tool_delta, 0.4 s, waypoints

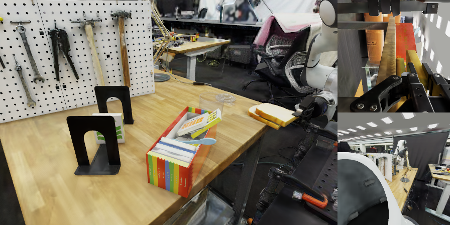R 458 364 621, -83 -2 -55, 1 -100 1, 16. Camera 392, 0 48 88, 100 1 0

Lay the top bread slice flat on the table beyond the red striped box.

R495495499503498500484
